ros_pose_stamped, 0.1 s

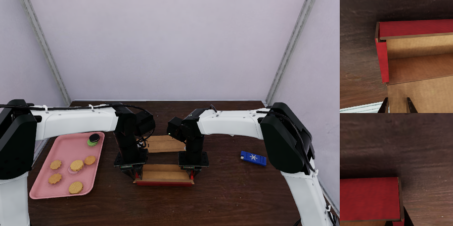R 237 -83 34, -16 1 -99, -2 -100 -1, 8. L 204 108 79, -23 -16 -96, 0 -99 17, 22. Camera -161 -2 665, 77 0 -64, 0 -100 0
right_pose: {position: {x: 0.2372, y: -0.0829, z: 0.0339}, orientation: {x: -0.997, y: 0.011, z: 0.079, w: 0.006}}
right_gripper: {position: 0.0082}
left_pose: {position: {x: 0.2044, y: 0.1078, z: 0.0795}, orientation: {x: 0.989, y: -0.012, z: -0.118, w: 0.083}}
left_gripper: {position: 0.0217}

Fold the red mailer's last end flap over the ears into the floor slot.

right_pose: {position: {x: 0.2428, y: -0.0820, z: 0.0330}, orientation: {x: -0.997, y: 0.022, z: 0.072, w: 0.010}}
right_gripper: {position: 0.0000}
left_pose: {position: {x: 0.2135, y: 0.1027, z: 0.0941}, orientation: {x: 0.986, y: -0.026, z: -0.130, w: 0.104}}
left_gripper: {position: 0.0224}
